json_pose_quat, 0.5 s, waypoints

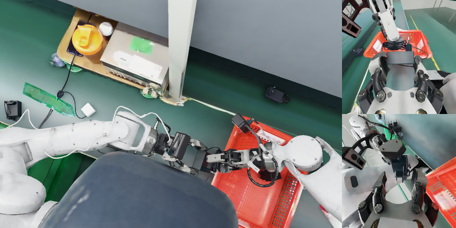R 240 -129 213, -34 80 -50, 2 -52 -85, 67. L 230 -93 193, -1 -99 -15, -100 1 -3, 65. Camera 192 -13 1002, 17 6 -98, 34 -94 0
{"right": {"position": [0.240, -0.129, 0.213], "rotation": [0.479, -0.861, -0.095, 0.146], "gripper": 0.067}, "left": {"position": [0.230, -0.093, 0.193], "rotation": [0.455, 0.529, -0.545, 0.465], "gripper": 0.065}}

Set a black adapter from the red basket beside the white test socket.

{"right": {"position": [0.255, -0.200, 0.192], "rotation": [0.464, -0.878, -0.076, 0.086], "gripper": 0.068}, "left": {"position": [0.254, 0.056, 0.164], "rotation": [0.429, 0.649, -0.327, 0.537], "gripper": 0.024}}
